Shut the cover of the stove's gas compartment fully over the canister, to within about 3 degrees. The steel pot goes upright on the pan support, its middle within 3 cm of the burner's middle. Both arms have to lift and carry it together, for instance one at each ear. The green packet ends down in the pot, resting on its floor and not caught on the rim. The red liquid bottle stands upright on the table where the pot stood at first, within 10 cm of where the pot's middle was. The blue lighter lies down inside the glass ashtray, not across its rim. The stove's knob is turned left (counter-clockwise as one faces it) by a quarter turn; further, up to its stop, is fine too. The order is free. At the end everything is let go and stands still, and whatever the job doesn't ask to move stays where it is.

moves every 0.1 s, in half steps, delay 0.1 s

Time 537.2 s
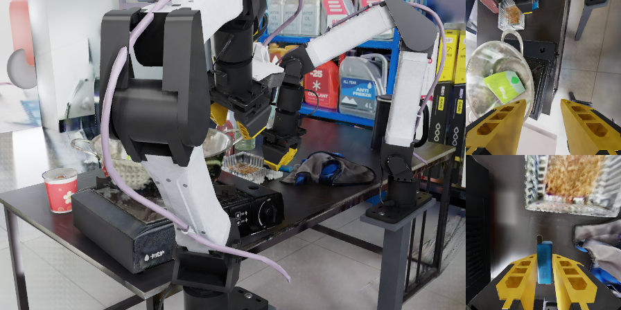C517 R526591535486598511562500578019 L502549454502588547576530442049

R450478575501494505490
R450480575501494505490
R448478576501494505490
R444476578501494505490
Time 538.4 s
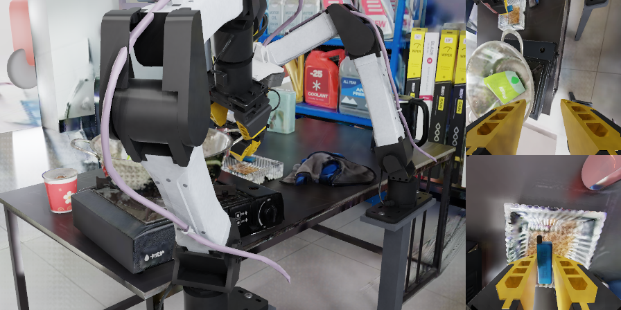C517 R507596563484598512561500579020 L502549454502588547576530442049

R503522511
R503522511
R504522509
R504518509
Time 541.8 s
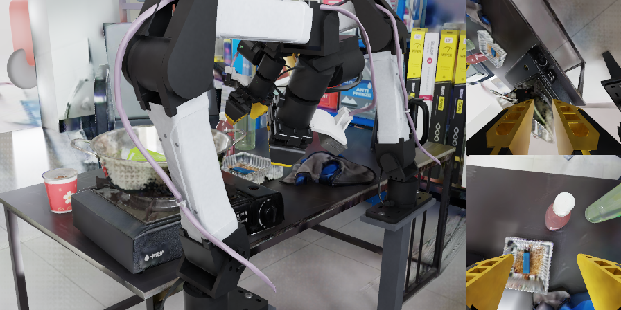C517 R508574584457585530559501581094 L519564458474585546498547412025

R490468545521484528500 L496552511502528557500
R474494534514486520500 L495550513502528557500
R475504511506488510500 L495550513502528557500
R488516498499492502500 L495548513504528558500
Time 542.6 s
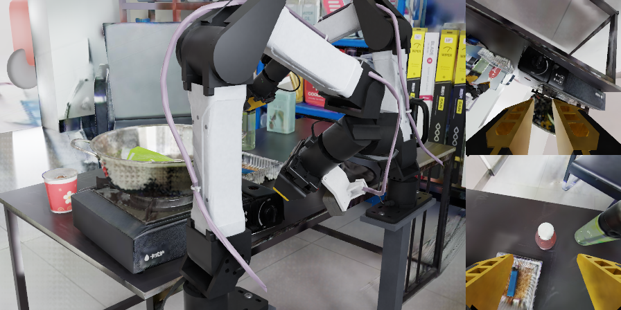C517 R505571594441573536553500585094 L522578463450564558453536420025

L496544511503528559500
L496542511503528559500
L495538509503528555500
L495532509504526550500
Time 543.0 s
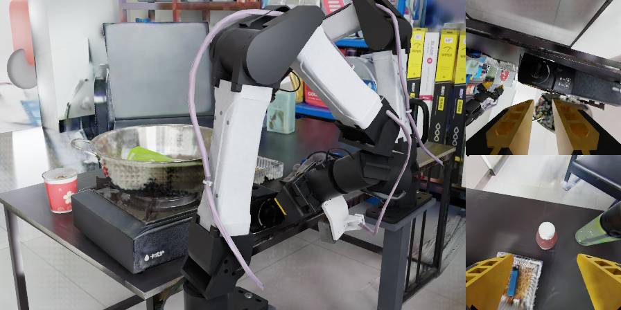C517 R505571593441573536552500585094 L524585465443549566436523427025

R500496500 L494526506502522545500
R500496500 L492516502501516535500
L491516500501514531500
R500496500 L492516498500514528500
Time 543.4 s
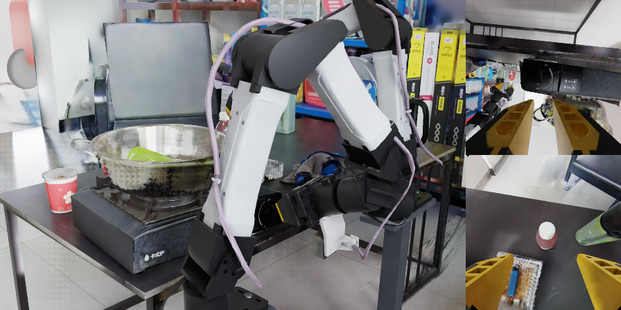C517 R505571593441573536552500585094 L525588467442539571427513433025

L492522498501516531500
R500496500 L492524498500516532500
L492522498499516534500
L491516495499512527500
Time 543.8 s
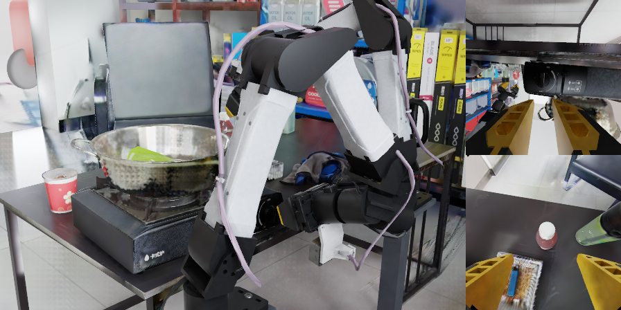C517 R505571593441573536552500585094 L526590468443533575422507437025

L490510494498508520500
L490508494498506515500
L490508494499506513500
L491510492498506512500
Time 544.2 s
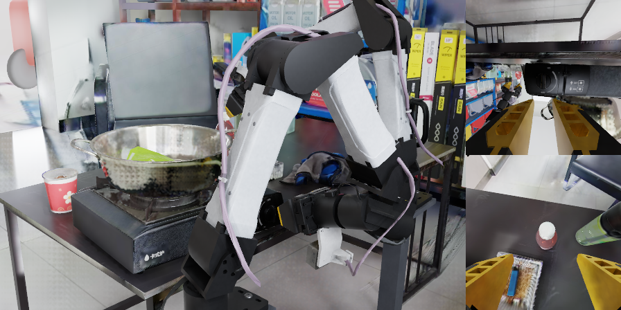C517 R505571593441573536552500585094 L526591468443530576421504439025

L489510491498504512500
L491508492499504511500
L493504496499502506500
L497500498
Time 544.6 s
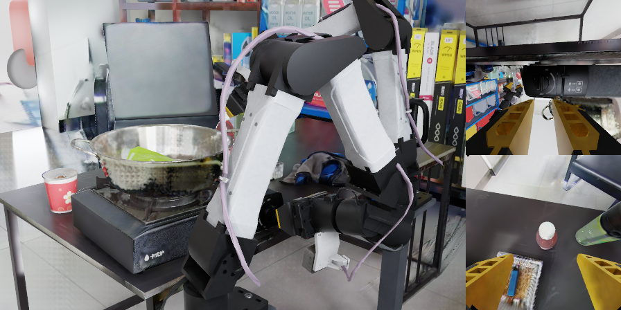C517 R505571593441573536552500585094 L525592467443528577420500441025

hold
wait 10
R494518506 L495508513508500507500
R486538513 L489516528518500513500
R478558518 L484522537522500517500
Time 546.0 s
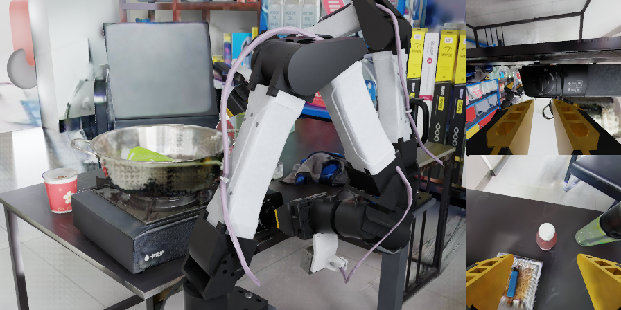C517 R505570594440571537552500585094 L525593468443526578419498442025

R476590518494500494500 L478518543526500515500
R473604515490500490500 L482506536523500508500
R475598511490500490500 L482496527514500508500
R477578512492500493500 L486494517507500508500
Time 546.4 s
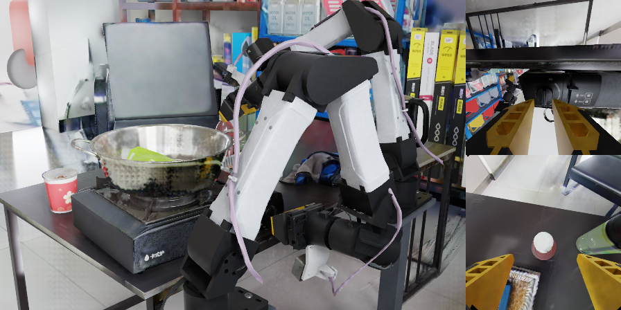C517 R501575598439569538552499585094 L523597473442515580419501442025

R480552507496500495500 L486494513501498510500
R480544507 L487492511501498507500
R477536508 L489494512
R474536508 L488492509
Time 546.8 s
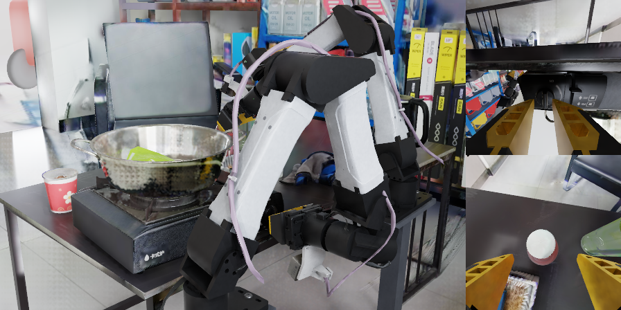C517 R499583600440571537552500585094 L522597474443512581418499442025

R474534508 L488488509
R472532509 L488486509
R473532510 L489484512
R474534508 L489484512
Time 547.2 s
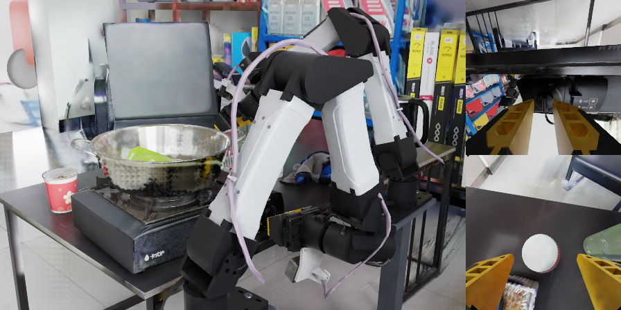C517 R498585601440572536552500586094 L522598475443512581418498443025

R478530506 L490484510
R482524504 L490484506
R484520504 L492484507
R484520504 L492484507505498496500
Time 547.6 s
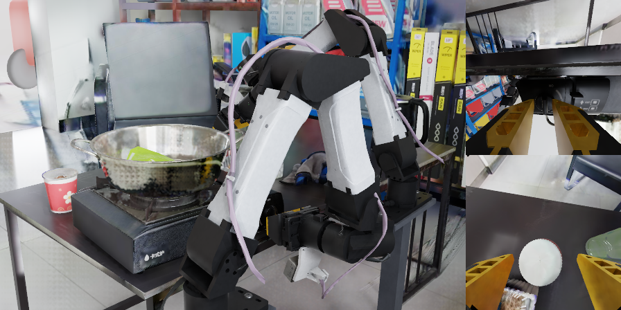C517 R496587601440572536551500586094 L521598475443512581418496443025

R486520504 L492484507505498496500
R486522504 L494484503
R490520501 L496492502
R495512501
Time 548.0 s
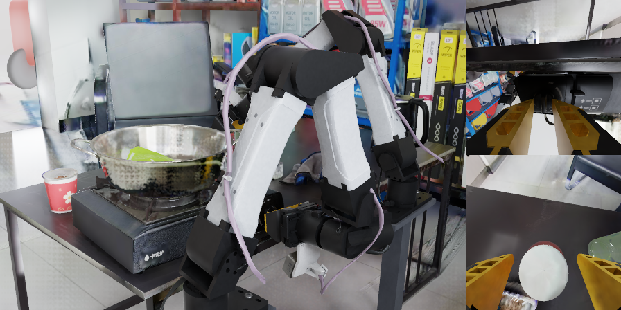C517 R495588601440572535551500586094 L520597476442511581418498442025

hold
R500498504
R501498503
hold
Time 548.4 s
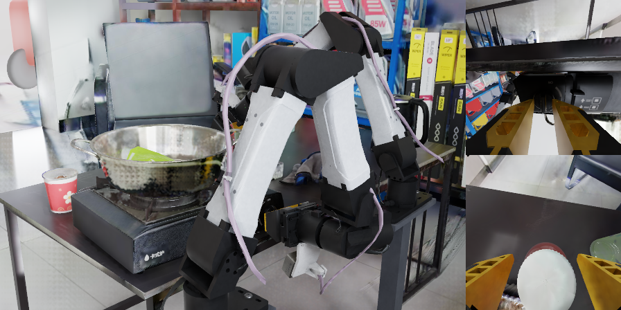C517 R494589601440572535551500586094 L520597476442511581418497442025

hold
hold
hold
R500500500500500500460 L500500500502498501475
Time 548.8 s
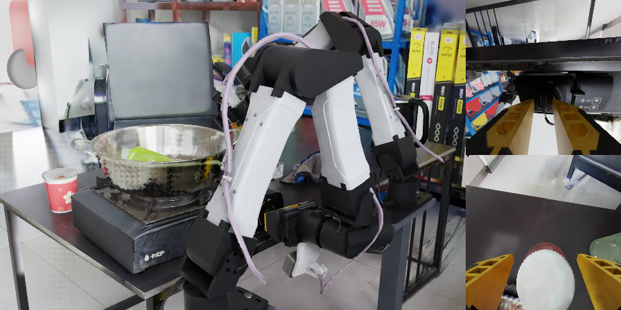C517 R494589601441572536552500586094 L520596476442511581418498442025

R500502500500500500460 L500500500500498500475
R500500500500500500460 L505502503505498496493
R501502498500500500460 L505500503503500499494
R501502498500500500460 L505500503503500502494
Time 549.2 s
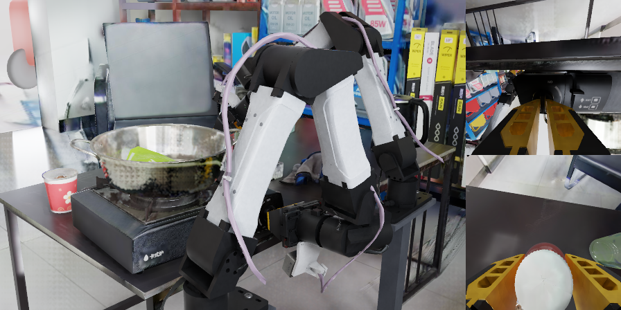C517 R494589602441572536552500586057 L520596476442512580419499441007

R501502498500500500460 L503500502503500502494
L505500503
L505500503
L503500502
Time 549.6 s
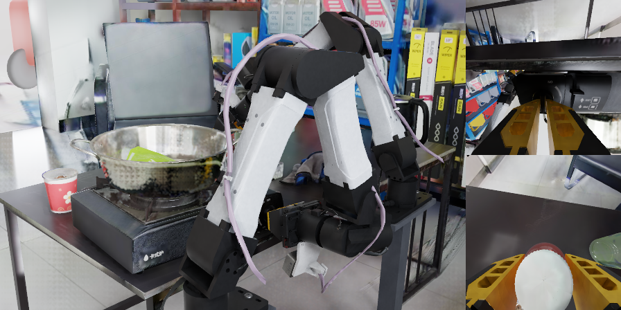C517 R494589602441572536552500586056 L520596476441512580419499441007

L503500502
L503500502
L503500502
L503500502
L505500503
R501476498 L503500502518498476494
R501448498 L503500502538494450494
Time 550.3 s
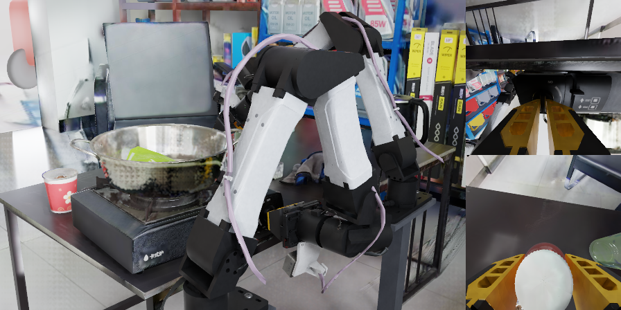C517 R494589602441572536552500585056 L520596476441512580419500441007

R501420498 L503500502553492431494
R496394502 L503500502561490417494
R488368505508500509490 L503500502567488411494
R482342508513500514490 L503500502569488408494
